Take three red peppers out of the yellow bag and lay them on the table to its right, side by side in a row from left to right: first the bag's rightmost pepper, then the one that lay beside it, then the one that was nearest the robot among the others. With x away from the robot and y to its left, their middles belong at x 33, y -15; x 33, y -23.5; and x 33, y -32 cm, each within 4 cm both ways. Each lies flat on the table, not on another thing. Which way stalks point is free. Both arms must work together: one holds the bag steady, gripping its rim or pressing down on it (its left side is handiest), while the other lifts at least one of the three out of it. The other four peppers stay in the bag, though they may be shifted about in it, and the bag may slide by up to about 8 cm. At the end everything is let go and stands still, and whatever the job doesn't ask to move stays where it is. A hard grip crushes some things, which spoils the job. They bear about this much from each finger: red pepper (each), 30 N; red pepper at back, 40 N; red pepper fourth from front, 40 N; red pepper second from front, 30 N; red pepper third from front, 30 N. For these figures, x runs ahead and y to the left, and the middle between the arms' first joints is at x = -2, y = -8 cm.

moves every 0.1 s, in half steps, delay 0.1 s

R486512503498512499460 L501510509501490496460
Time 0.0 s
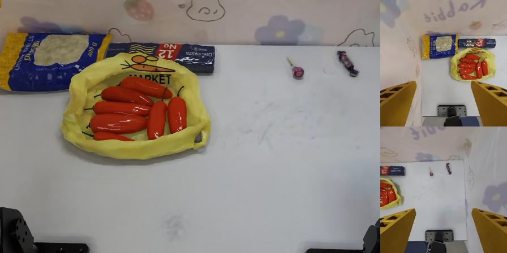C557 R584567339501588547600502495093 L421566343500587549600501497093

R469526507494524500460 L502522518502480494460
R423550511489522500476 L507548526498470489464
R391562511487520501500 L516560532497466486484
R367574511484512502500 L524576533496464483492
R358580512481510504500 L529588535494462483500
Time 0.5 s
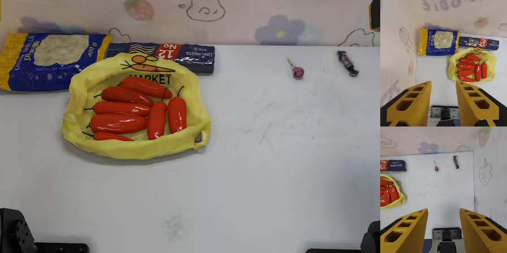C557 R569576340501592538600501494050 L423576345501590544600496507039

R356588513477508504500 L534598534490462481500
R354592512475504503500 L533600536490462481500
R354590506473502503500 L532604540490466481500
R354590501472502500500 L531606542489468483500
R354586500472500500500 L527600541492476488500
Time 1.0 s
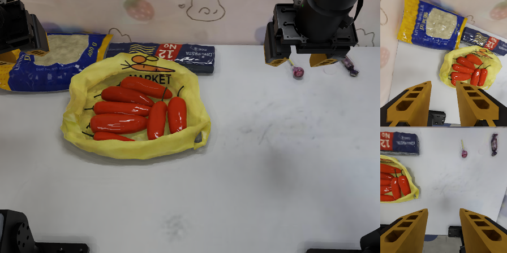C557 R537595341500598520600500501050 L430598348504595532596487526039

R349576504475500503500 L526594538495484492500
R347576507480500507500 L518580531498490495500
R346580509482498508500 L514570525499494497500
R367586506487498506500 L510556513496496499500
R385588505490500505500 L509550499492498499500
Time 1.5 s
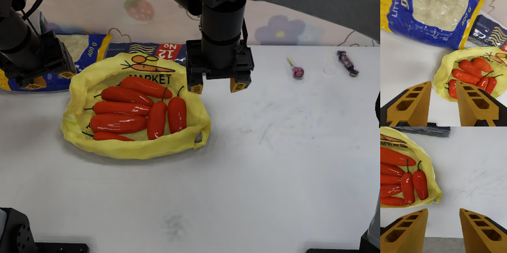C557 R507615343500600506600499507050 L434616351505597526593486534039

R426572493492500499500 L505532498494498500500
R450556489493498497500 L505518498
R475528488494500498500 L504508500
R486510492 L504506500
R491500495 L503508497
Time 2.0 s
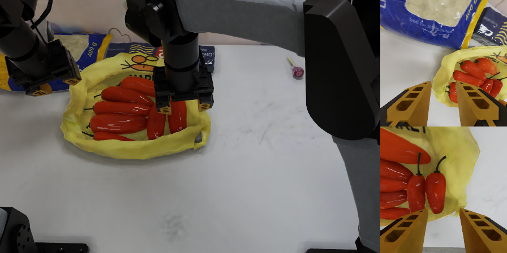C557 R495628343502600502600498509050 L435620351505597524593486534039

R492498493 L503508497
R492498493 L501508496
R494498493 L501506498
R497502490
R502506488494500498500
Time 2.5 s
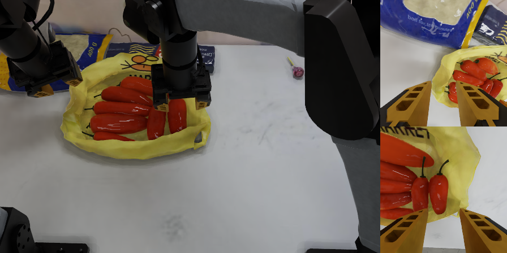C557 R494627344500600503600500509050 L435621351506597523593486535039

R504506489495500496500
R506504490495500496500
R507502492
R506500496
hold
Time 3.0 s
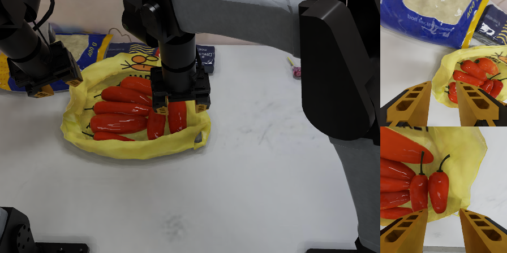C557 R494628342501600501600499508050 L435621351506597523593486535039

hold
hold
hold
R491510507503500503500 L504508519504502500500
R482524512505502504500 L507516537506504500500
R480534512505502504500 L508526540506506500500
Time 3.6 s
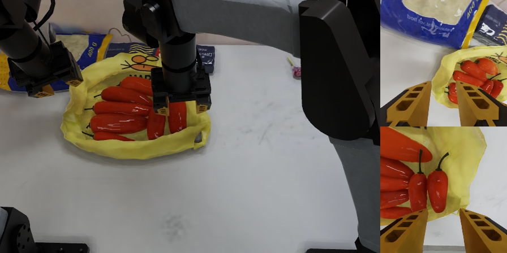C557 R494628342502600500600498508050 L435622352506597523593487535039

R479542511505502504500 L507526537506504500500
R484540509505500504500 L503520527507504498500
R490538505 L502518518506502500500
R497538503 L500522504503502499500
R499540502 L500526494498502499500
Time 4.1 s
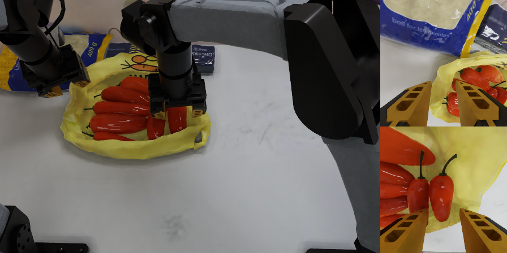C557 R492633343501600501600499508050 L436628356506597523593486534039

R503538499500500500500 L500518496
R507538498 L500510500
R506530500 L500502504
R506528500
R506524500
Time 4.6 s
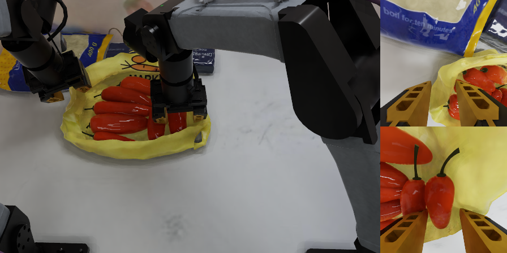C557 R493637342501600501600499508050 L436630355506597522593487534039

R506522500
R506522500
R506522500
R507520498
R507520498
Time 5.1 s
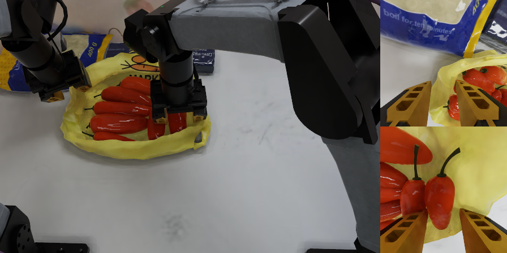C557 R493637342501600501600499508050 L436631355506597523593486534039

R506522500498500499495 L501500498500502500495
R504522500498500499495 L500500500500502500495
R506524500499500497495 L500500500500502500495
R504524500499500497495 L500500500500500500495
R506522500499500497495 L500500500500500500495
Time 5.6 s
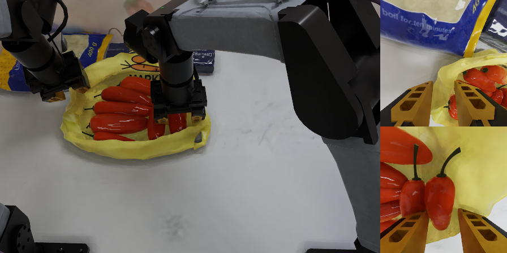C557 R493637342500600501600499508043 L436631355506597523593487533032

R507522498499500497495 L500500500500500500495
R507522498499500497495 L500500500500500500495
R507520498499500497495 L500500500500500500495
R510518495497500497495 L500500500500500500495
R514514492496500494495 L500500500500500500495
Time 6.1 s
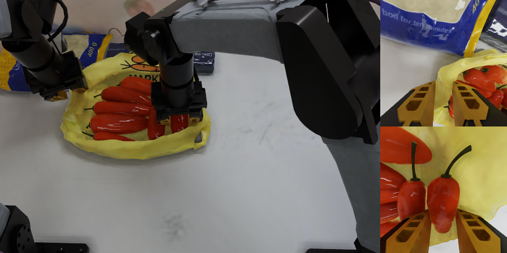C557 R493638342500600501600500508034 L436631355506597523594487533023

R509492504500500494495 L500500500500500500495
R508472514506500496495 L500500500500500500495
R500464532522500498495 L500500500500500500495
R491456550538502502495 L500500500500500500495
R494450554546502503495 L500500500500500500495
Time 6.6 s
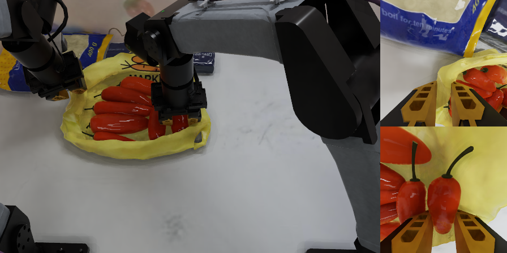C557 R493639342501600502600499508028 L436631355506597523594487533019

R498444555551502502495 L500500500500500500508
R511430543546500498508
R523416530539500494500
R530380516521498495500
R534344500506496496500
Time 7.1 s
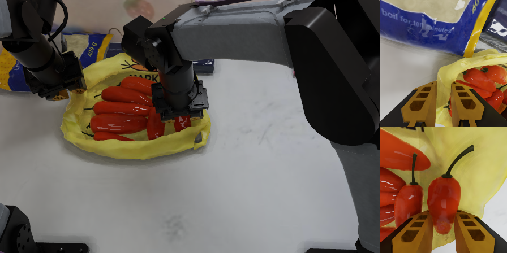C557 R494637344504599515599494510027 L436631355506597523594487533019

R560340510488498504500
R586350522478502513500
R622400545475510514500
R642440555479512511500
R601492550493508512500
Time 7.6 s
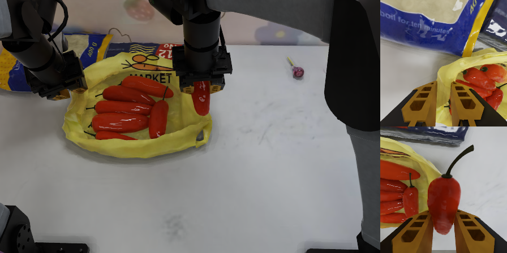C557 R507623353502600505600498503027 L437631356507597523594486532018

R554526544508502512500
R523546519510498508500
R503542514512496509500
R498524516512496509500
R497514514510498508500
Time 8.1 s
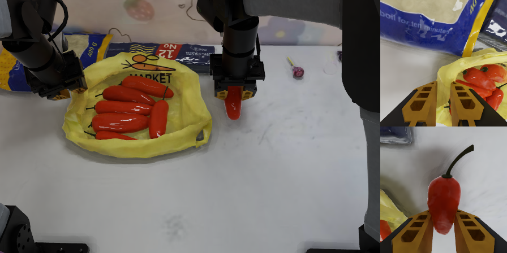C557 R521635355503600498600497498027 L437631356507597523594486532018

R498506510506498507500
R502506505503498503500
R502500507
R501494509
R501492509
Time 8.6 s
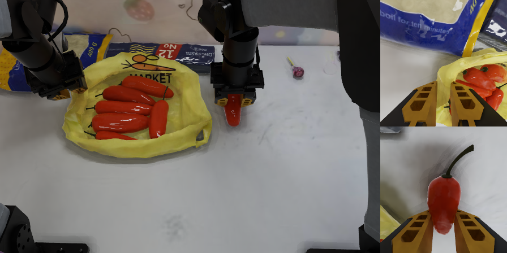C557 R521639354503600499600497498027 L437631356507597523594486532018

R501492509
R501492509
R501492509
R502492507
R500492506
R500492506
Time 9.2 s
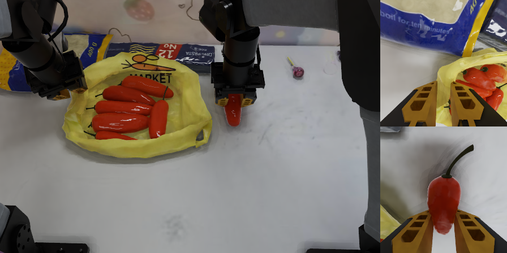C557 R521639355502600498600498499027 L437631356507597523594486532018

R498492506
R500492506
R498492506
R499492504
R499492504
R499492504
R500492504
R499494504
R499494504
R499494504
R499494504
R499494502
R499494502
R499494502
R499494502
R500496500
hold
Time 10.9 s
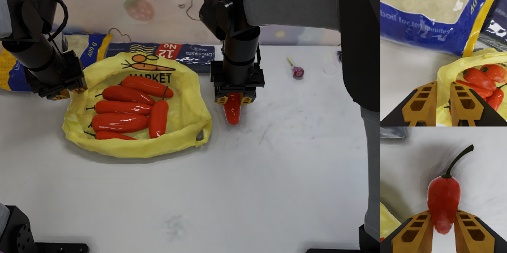C557 R521639355501600500600499499027 L437631356506597523594486532018

hold
R505498491496500499519 L500500500500500500490
R509498487493500495519
R516476474488500493510 L500500500500500500494
R523454462483500489500 L502500501500500500494
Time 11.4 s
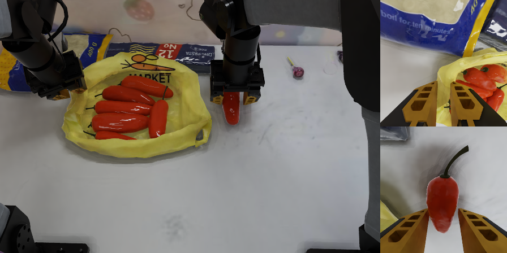C557 R521638355501600500600499499045 L436631356506597523594486532017

R519412462483504489500 L502500501500500500494
R514382469487506491500
R472382468496506494500
R435398458501504496500
R392446435501496496500
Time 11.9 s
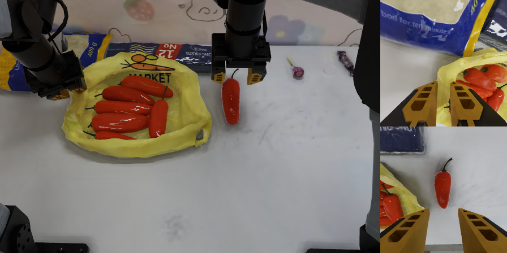C557 R519619356501600502600499496045 L436631356506597523594486532017

R361484421503490499500
R358518417501488498500
R364536426501490498500
R388568450500492496500
R408596467498496495500
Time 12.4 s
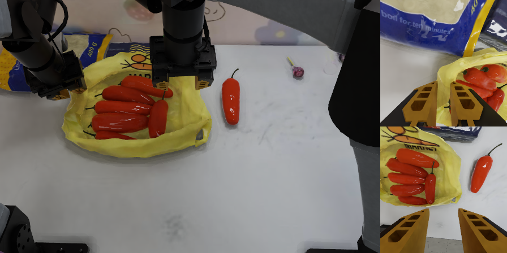C557 R492611342495599510600504508045 L436631356506597523594487532017

R445604475493498491500
R469600475491498486500
R488580480491498486500
R495568481491498486500
R500558483492500488500
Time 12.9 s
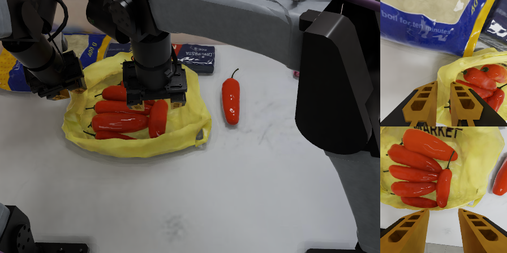C557 R482620339495599509599504511045 L436631356506597523594487532017

R499554485492500488500
R502554484492500488500
R502552484492498488500
R501548485492498488500
R500532489495498492500
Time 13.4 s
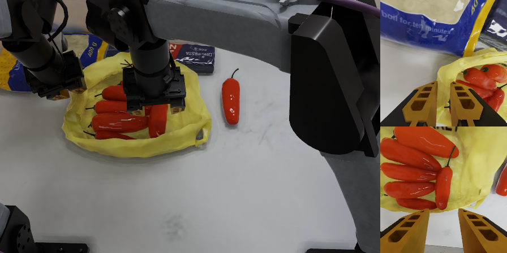C557 R482624338498600507599501511045 L436631356506597523594487532017

R500514494
R501498498
R502494501
R502494501
R502494501
R502494501
R502494501
R502494501
R502496501
R502496501
R502496501
R502496501
R502496501
R502496501
R502496501
R502496501
R501496498
R493508508501498503500
R487520517504494506500
R486532518502494505500
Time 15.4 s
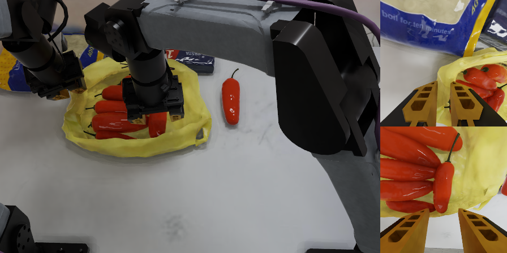C557 R482628337501600506599498512045 L436631356506597523594487533017

R485544518502494505500 L500500500500500500504
R490548515
R493554512 L500500500500500500490
R496556511
R495556513 L500500500500500500504
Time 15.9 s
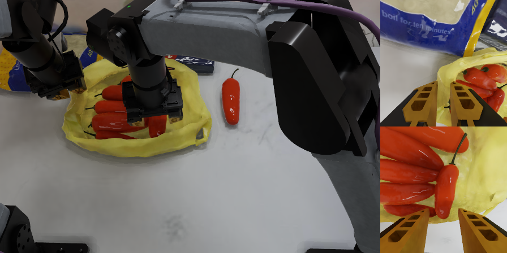C557 R481631338499600507599500514045 L436631356506597523594487533017

R499556508498500499500
R502558505495500496500
R503552503495500496500
R502544505
R502536505
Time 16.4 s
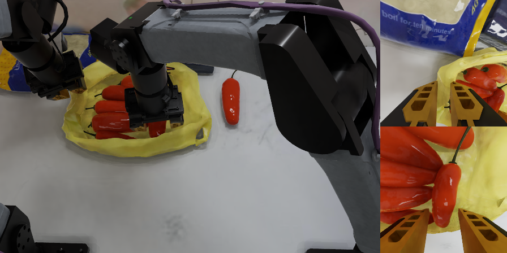C557 R482635337500600506599499514045 L436631356506597523594487533017

R500534506
R500532506
R500532506
R500530504
R501520503
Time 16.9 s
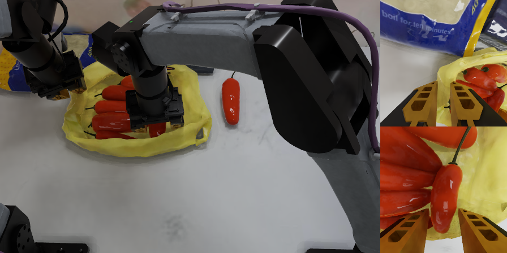C557 R482638338500600506599499513045 L436631356506597523594487533017

R497508501
hold
hold
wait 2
R498500499499500502495
R496500499499500502495
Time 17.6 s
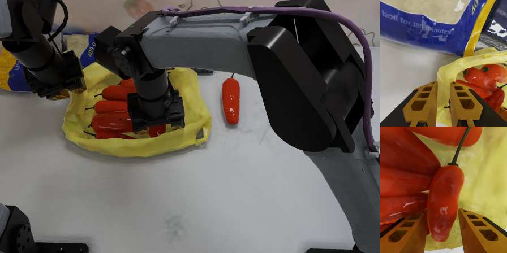C557 R482640338501600506599498514044 L436631356506597523594487533017

R498500499500500500495
R501500498500500500495
R501500498500500500495
R501498498500500500495
R501500498500500500495
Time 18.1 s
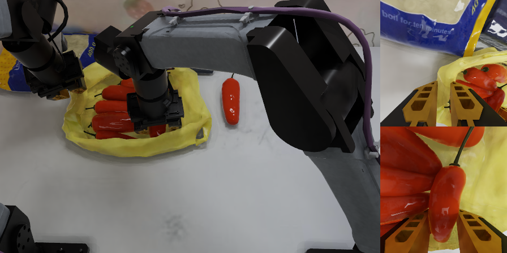C557 R482640339500600506599499514035 L436631356506597523594487533017

R501500498500500500495
R503500499501500498495
R504500501501500498495
R501492513507500498495
R498482527515500501495
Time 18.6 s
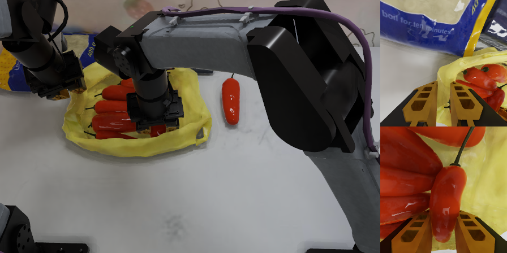C557 R482640339500600506599499514027 L436631356506597523594487533017

R495478536525502503495
R491474546534502507495
R493470547538502506495
R493462551545502507508
R498460549544502502500
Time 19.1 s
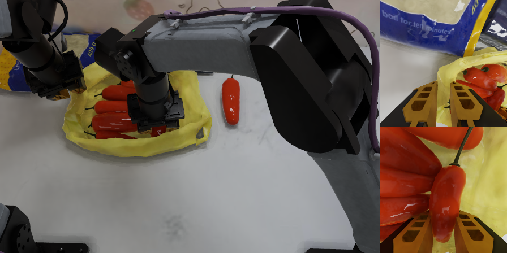C557 R482640339499599510599499514026 L436631356506597523594487533017

R505460543542502501500
R519440529534502496500
R531418514525500490500
R530376512516498493500
R528342504506496496500
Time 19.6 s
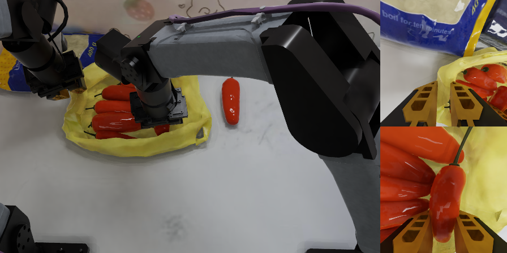C557 R484638342502597523599495514026 L436631356506597523594487533016

R549334517502496507500
R582346527499500515500
R635394522489504511500
R662438513483504506500
R672470500478502500500
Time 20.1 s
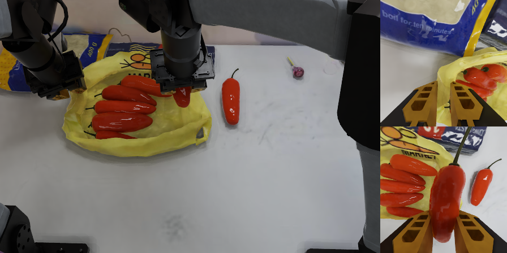C557 R498617348498598521599499512026 L436631356506597523594487533016

R666478498478500500500
R651484513487504506500
R639490528497506507500
R599522532507506509500
R557550537515504510500
